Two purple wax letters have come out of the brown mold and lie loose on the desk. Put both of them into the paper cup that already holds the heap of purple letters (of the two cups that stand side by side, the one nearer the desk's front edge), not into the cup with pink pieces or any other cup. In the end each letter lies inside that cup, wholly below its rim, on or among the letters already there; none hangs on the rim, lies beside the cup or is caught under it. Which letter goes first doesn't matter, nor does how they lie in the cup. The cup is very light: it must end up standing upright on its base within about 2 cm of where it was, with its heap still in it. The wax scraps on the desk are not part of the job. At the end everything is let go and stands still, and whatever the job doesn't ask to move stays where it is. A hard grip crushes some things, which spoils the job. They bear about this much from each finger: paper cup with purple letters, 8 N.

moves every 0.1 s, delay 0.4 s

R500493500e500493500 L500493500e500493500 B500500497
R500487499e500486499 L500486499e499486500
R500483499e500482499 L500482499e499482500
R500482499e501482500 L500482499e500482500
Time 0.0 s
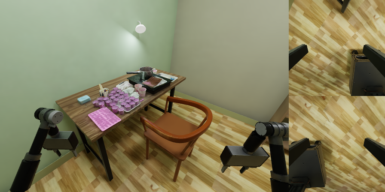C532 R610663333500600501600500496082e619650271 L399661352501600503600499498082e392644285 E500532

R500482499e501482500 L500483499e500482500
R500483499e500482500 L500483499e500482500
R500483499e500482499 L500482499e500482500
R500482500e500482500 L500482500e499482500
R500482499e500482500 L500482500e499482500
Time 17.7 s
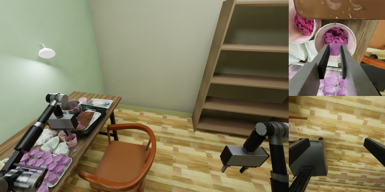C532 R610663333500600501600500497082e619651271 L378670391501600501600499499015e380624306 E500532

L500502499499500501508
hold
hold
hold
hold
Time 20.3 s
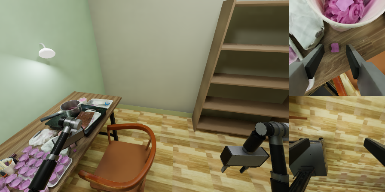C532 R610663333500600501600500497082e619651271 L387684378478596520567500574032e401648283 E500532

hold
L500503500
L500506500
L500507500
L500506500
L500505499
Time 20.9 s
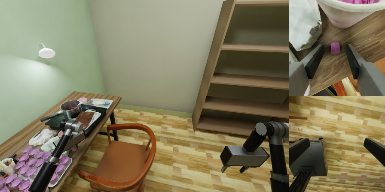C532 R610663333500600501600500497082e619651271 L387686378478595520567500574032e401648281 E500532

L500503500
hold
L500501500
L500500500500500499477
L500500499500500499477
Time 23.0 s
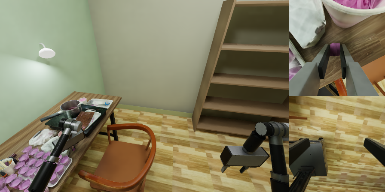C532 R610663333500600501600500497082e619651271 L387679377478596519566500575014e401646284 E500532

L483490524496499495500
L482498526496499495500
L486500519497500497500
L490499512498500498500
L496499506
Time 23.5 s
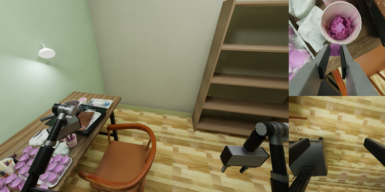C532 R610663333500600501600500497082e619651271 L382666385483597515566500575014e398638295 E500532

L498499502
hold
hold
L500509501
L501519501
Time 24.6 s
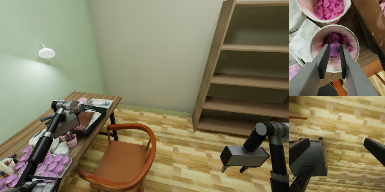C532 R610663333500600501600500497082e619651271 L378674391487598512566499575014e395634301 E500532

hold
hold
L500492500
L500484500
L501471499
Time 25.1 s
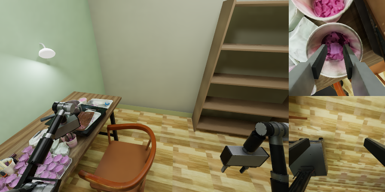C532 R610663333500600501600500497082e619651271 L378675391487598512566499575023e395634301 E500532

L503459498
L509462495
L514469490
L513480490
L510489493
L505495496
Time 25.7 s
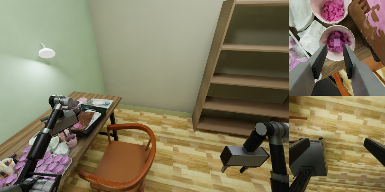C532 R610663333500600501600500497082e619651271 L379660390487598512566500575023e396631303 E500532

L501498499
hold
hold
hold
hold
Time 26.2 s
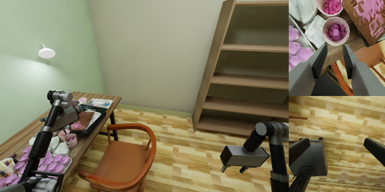C532 R610663333500600501600500497082e619651271 L383655386487598512566499575023e398631304 E500532

hold
hold
hold
hold
hold
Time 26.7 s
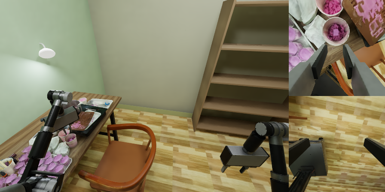C532 R610663333500600501600500497082e619651271 L383655386487598512566499575023e398631304 E500532

hold
hold
hold
hold
hold
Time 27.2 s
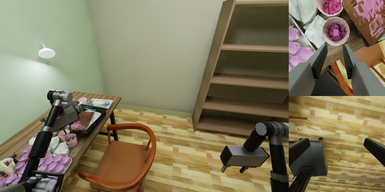C532 R610663333500600501600500497082e619651271 L383655386487598512566499575023e398631304 E500532

done
